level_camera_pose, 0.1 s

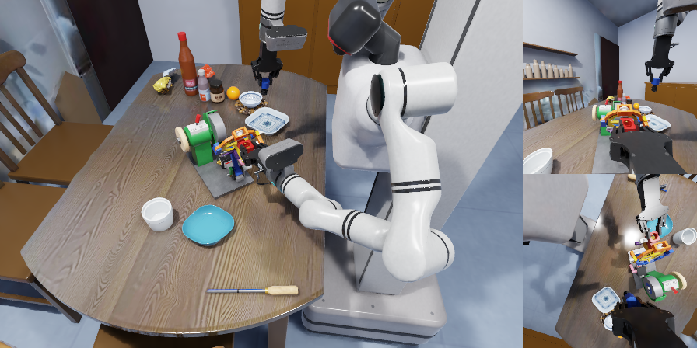R 5 492 879, -9 98 16, -96 -4 -27, 27. L -41 590 689, -51 16 85, 86 1 51, 30. Camera 807, -1 71 70, 100 1 0
R501623470491598516404496473027 L490648422449516585586501551030

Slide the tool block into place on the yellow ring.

R501618459493598519404498473000 L490648422449516585586501551000
